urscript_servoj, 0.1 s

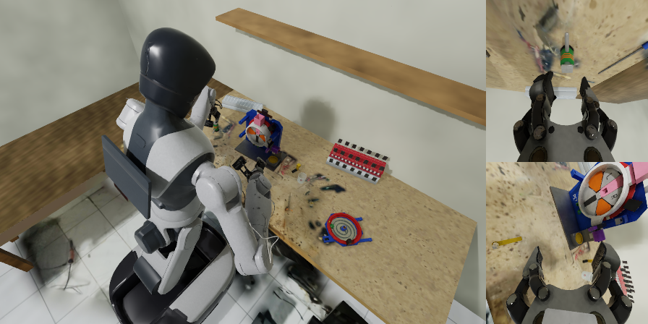R joints -97 -44 68 -124 -104 -23 13, 365 -101 158, 63 63 -46, 72 -24 65, 100. L joints 42 -105 -130 -77 -59 8 85, 511 379 118, 24 11 -96, -43 91 0, 47. Camera -269 -590 1164, 47 43 -77, 67 -74 0
servoj([-1.6864, -0.7637, 1.1953, -2.1638, -1.8148, -0.4065, 0.2355]) # right
rq_move(44) # right
servoj([0.7302, -1.8267, -2.2642, -1.3364, -1.0281, 0.1465, 1.4882]) # left
rq_move(156) # left

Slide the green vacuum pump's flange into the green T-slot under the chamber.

servoj([-1.6885, -0.7633, 1.1950, -2.1628, -1.8139, -0.4061, 0.2355]) # right
servoj([0.7283, -1.8215, -2.2713, -1.3097, -1.0271, 0.1430, 1.4649]) # left
rq_move(154) # left
